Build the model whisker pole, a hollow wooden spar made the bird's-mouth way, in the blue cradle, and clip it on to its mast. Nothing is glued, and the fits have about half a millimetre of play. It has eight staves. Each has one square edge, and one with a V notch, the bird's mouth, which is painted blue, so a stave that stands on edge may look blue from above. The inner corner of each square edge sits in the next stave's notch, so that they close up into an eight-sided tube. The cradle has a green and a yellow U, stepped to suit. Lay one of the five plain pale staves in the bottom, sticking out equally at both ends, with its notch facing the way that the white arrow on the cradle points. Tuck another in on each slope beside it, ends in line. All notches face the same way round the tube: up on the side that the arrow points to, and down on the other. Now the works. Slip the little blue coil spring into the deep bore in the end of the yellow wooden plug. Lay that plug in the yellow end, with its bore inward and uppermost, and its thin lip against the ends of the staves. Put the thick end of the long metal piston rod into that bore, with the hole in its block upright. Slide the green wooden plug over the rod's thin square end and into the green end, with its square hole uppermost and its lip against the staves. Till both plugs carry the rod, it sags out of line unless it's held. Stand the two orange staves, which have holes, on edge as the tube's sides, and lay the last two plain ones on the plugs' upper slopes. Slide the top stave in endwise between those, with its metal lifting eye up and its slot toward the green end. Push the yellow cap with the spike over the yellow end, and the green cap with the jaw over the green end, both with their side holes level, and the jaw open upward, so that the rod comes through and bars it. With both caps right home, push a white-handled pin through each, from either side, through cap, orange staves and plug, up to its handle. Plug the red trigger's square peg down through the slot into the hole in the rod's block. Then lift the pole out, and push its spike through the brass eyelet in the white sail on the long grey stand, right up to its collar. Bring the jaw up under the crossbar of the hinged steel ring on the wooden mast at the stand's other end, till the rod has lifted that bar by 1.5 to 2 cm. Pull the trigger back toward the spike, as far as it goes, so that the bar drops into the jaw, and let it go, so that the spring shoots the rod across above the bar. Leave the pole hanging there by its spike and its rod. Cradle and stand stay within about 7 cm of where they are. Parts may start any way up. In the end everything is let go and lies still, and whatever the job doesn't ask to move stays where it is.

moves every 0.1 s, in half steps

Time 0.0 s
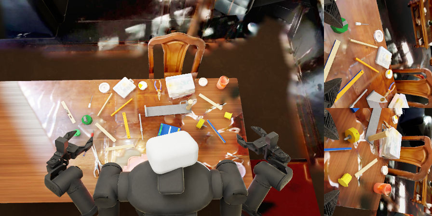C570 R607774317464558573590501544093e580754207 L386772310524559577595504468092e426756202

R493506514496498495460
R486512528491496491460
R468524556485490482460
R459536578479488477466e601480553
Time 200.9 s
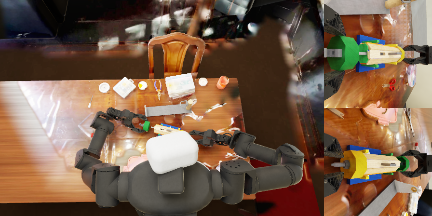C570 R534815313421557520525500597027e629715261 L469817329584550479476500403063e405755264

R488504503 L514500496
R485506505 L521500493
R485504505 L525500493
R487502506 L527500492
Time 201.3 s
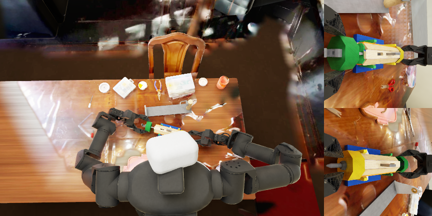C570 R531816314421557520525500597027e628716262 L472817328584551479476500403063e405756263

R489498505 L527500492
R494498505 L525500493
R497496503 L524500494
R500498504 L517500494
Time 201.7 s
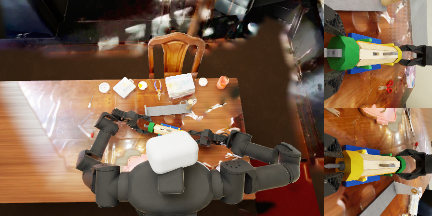C570 R530816314421557520525500597027e628717262 L476818327584551479476500403063e406757262

R500498504 L514500496
R500498504 L514498496
R500498504 L514498496
R500496504 L514500496
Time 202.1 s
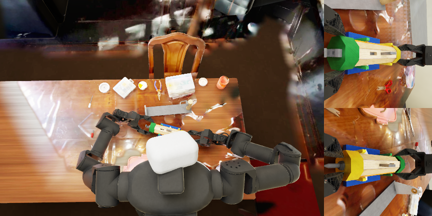C570 R530816314421557520525500597027e628717262 L478818326584551479476500403063e406757261

R499498503 L512500497
L512498497
L510500498
L508500499
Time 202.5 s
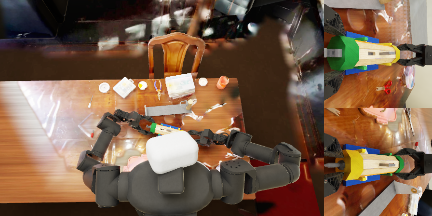C570 R530816314421557520525500597027e628717262 L480818326584551479476500403063e407757261

L504500498
hold
hold
L505498498
L510500498
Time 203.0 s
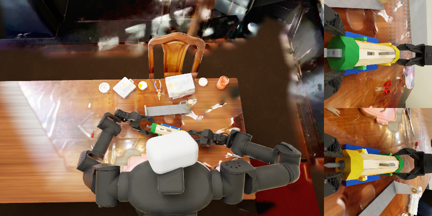C570 R530816314421557520525500597027e628717262 L481818326584551479476500403063e407757261

L514500496
L515500495
L515498495
L515498495
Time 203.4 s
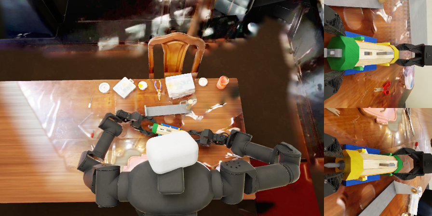C570 R530816314421557520525500597027e628717262 L483818325584551479476500403063e407758261

L515500495
L514500496
L510500498
L505498498
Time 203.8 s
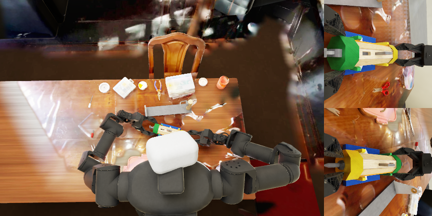C570 R530816314421557520525500597027e628717262 L485818325584551479476500403063e408758260

hold
hold
hold
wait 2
L502500499500500500514
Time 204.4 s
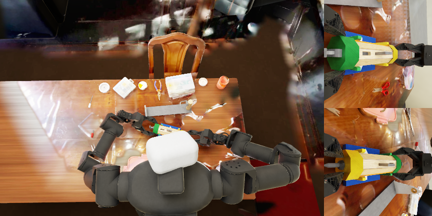C570 R530816314421557520525500597027e628717262 L485818325584551479476500403063e408758260

L502500499500500500513
L502500499500500500512
L498502501500500500506
hold
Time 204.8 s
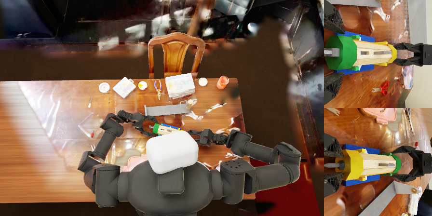C570 R530816314421557520525500597027e628717262 L485817325584550479476500403074e408758260

hold
hold
hold
L493498503
L488494503
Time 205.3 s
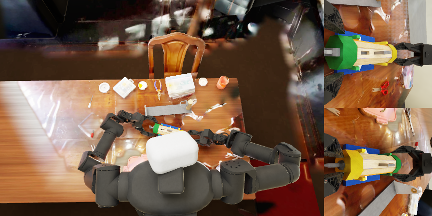C570 R530816314421557520525500597027e628717262 L485817325584550479476500403074e408758260

L475486507
L464480512
L452474515
L447470518
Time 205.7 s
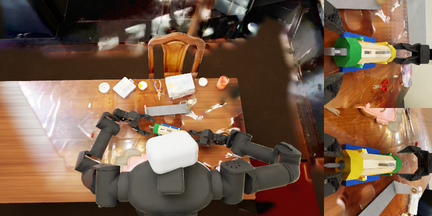C570 R530816314421557520525500597027e628717262 L479814326584550478475499403074e405756260

L448472517
L456476515
L474486510
L489496505
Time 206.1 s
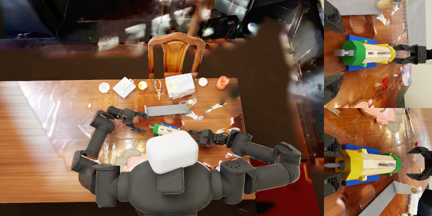C570 R530816314421557520525500597027e628717262 L471809328584550479476500403074e402754261

L496500502
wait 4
R506494499
R510490498
R522478495501498497500
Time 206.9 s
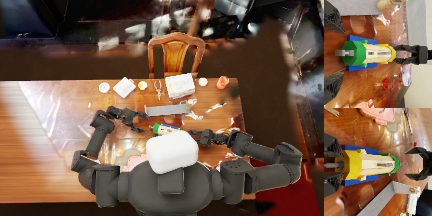C570 R531814314420557520524500597027e629715261 L471809328584550479476500403074e401754261

R533468491502496495500
R544468491513488485500
R551474486523480479500
R552486485533468472500
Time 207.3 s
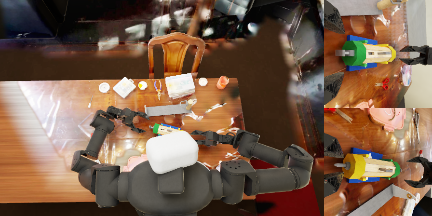C570 R539808311425563518511485598027e632706257 L471809328584550479476500403074e401754261

R556498483539460465500
R556500483538456463500
R556500483536454464500
R557502485534452465500
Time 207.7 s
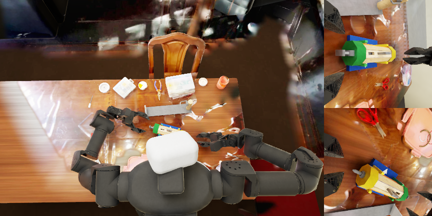C570 R549808307437576514472461588027e633699253 L471809328584550479476500403074e401754261

R556502483533450465500
R557504485532448468500
R557504485529448467500
R558506487525446467500
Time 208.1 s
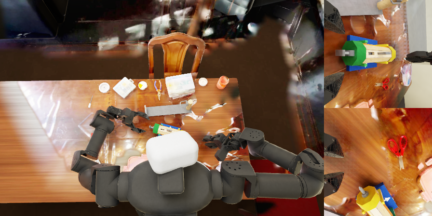C570 R560809303452587510432456559027e634695250 L471809328584550479476500403074e401754261

R555504486524444470500
R559506489522444470500
R558506487519442469500
R555506490517440470500
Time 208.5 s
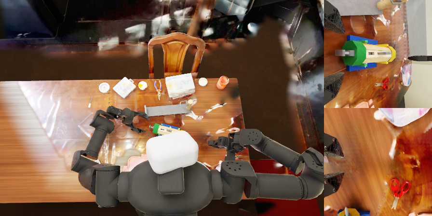C570 R571811299468595505407468517027e634693250 L471809328584550479476500403074e401754261

R554508489514440472500
R552510489510438474500
R552510489508438474500
R549510493507438477500
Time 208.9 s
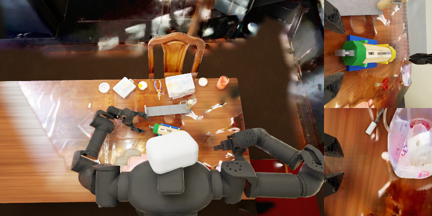C570 R582813295486599500405487470027e633695253 L471809328584550479476500403074e401754261

R548510489503436477500
R547512487501436478500
R545512488497436479500
R544512485493438479500
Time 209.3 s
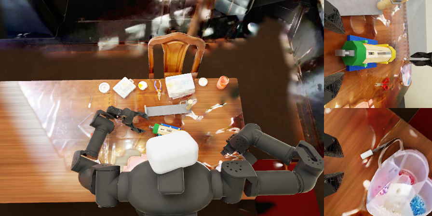C570 R593816291504600496429500430027e633699257 L471809328584550479476500403074e401754261

R541512488492440482500
R534512487492448486500
R528512480490456487500
R516510482491470491500
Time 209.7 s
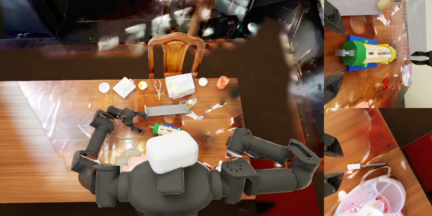C570 R601818290517598494457502410027e632703259 L471809328584550479476500403074e401754261

R507508486494482496500
R505504491497492499500e500508489
R503502492e500506491
R501502493
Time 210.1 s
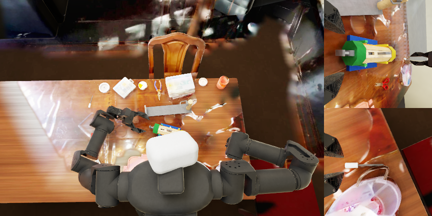C570 R601818289518598493463501407027e632705258 L471809328584550479476500403074e401754261

R502502495
hold
hold
hold
R504514498
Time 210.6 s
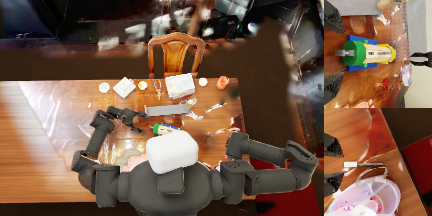C570 R601819288518598493463501407027e632705258 L471809328584550479476500403074e401754261

R506528499
R508536494
R507538492
R507532492
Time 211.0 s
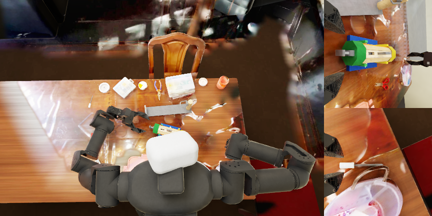C570 R603825288518598493463501407027e631707259 L471809328584550479476500403074e401754261

R508528494
R505520496
R503514497
R501508497
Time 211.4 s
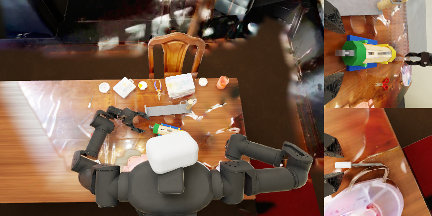C570 R603828287518598493463501407027e631709259 L471809328584550479476500403074e401754261

R501504497
hold
hold
R502500499500500500472
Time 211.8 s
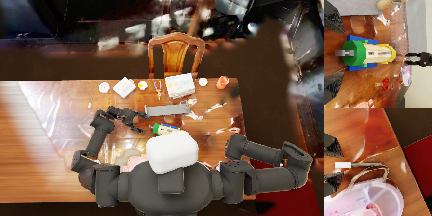C570 R603829287518598493463501407024e631709259 L471809328584550479476500403074e401754261

R501500497500500500472
R502500499500500500480
R501500497500500500488
R501500497500500500488
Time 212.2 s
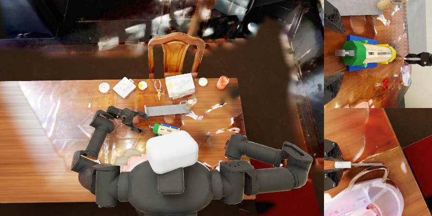C570 R603829287518598494463501407012e631709259 L471809328584550479476500403074e401754261

R501500497500500500488
hold
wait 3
R502496499
R500490500
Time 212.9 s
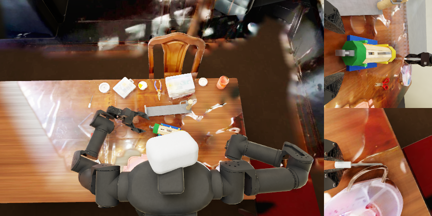C570 R604828287518598493463501407012e631708259 L471809328584550479476500403074e401754261

R498474501
R500458504
R485444520501510508490
R470436531502518514490
